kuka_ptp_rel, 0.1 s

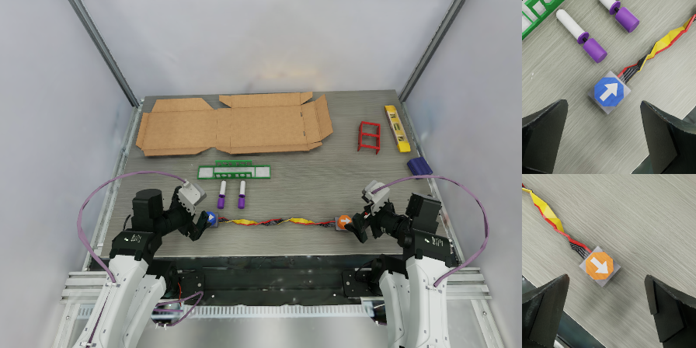R joints -18 28 26 -49 -43 -43, 171 -254 103, 64 51 -58, 64 -76 4, 79. L joints -5 31 23 -34 31 28, 189 217 96, 58 -57 -58, -71 -70 -2, 78. Camera -112 24 853, 50 1 -87, -1 -100 -2

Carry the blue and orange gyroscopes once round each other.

R: PTP_REL {A1 2.12, A2 0.22, A3 -1.61, A4 3.53, A5 1.26, A6 2.35}
R: GRIP(71.0)
L: PTP_REL {A1 -1.48, A2 0.61, A3 -1.51, A4 3.07, A5 -1.47, A6 -1.58}
L: GRIP(70.4)
